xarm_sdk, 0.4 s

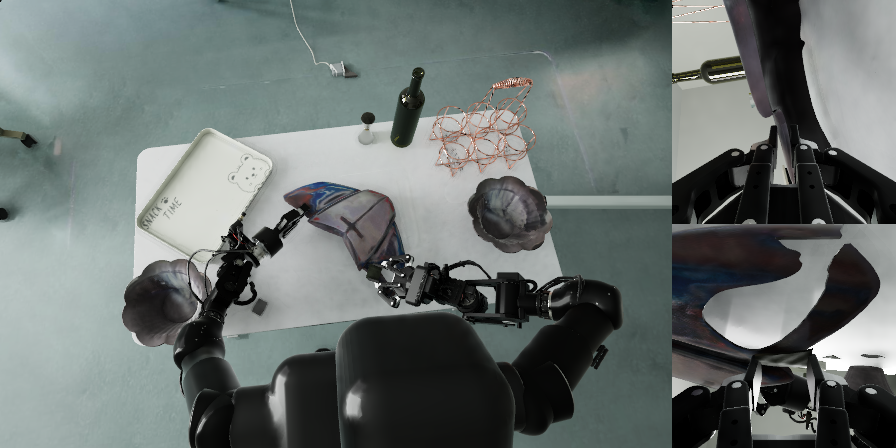R 283 -59 82, 41 71 -57, -90 42 -13, 38. L 477 118 75, 67 -72 -19, -3 22 -97, 15. Camera 74 49 1166, 31 -1 -95, -8 -100 -1
right.set_servo_cartesian([282.6, -59.4, 82.4, -166.9, 54.3, -104.2])
right.set_gripper_position(367)
left.set_servo_cartesian([476.7, 118.2, 75.4, -100.8, 7.5, -138.3])
left.set_gripper_position(142)

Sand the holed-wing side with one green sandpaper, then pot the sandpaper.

right.set_servo_cartesian([300.3, -73.2, 82.3, -174.3, 57.1, -116.3])
right.set_gripper_position(0)
left.set_servo_cartesian([472.7, 119.4, 65.8, -102.6, 7.8, -139.0])
left.set_gripper_position(0)
